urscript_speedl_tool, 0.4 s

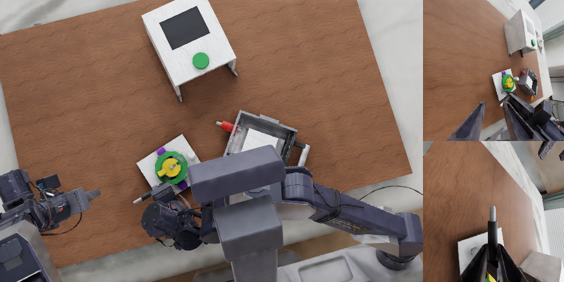R -127 1233 68, -44 73 52, -29 -67 69, 12. L -261 1153 59, 52 78 34, 77 -60 20, 26. Camera 1342, 0 99 15, 100 0 0

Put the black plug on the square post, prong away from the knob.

speedl(in_tool([0.001, -0.019, 0.017, -0.08, -0.13, -0.20]), a=5) # right
rq_move(255) # right
speedl(in_tool([0.000, 0.000, 0.000, 0.00, 0.00, 0.00]), a=5) # left
rq_move(184) # left
